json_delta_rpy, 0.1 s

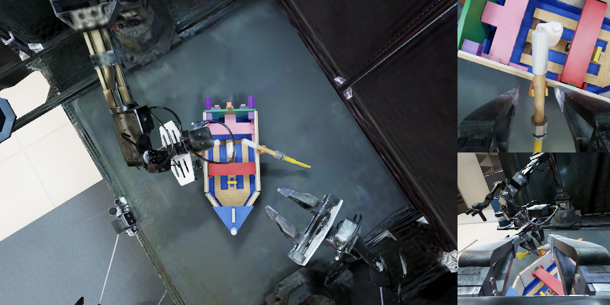R 56 -141 279, -37 93 -2, 91 36 -22, 37. L -34 54 108, 47 -10 -88, -18 -98 2, 39. Camera -4 -55 863, 5 8 -100, 85 -52 0

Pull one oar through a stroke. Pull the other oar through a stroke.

{"right": {"position": {"x": 7.2, "y": 4.3, "z": -11.3}, "rotation": {"roll": -1.9, "pitch": -2.1, "yaw": 1.6}, "grip": 0.59}, "left": {"position": {"x": -7.1, "y": 1.5, "z": -2.5}, "rotation": {"roll": -0.2, "pitch": -3.5, "yaw": 0.4}}}
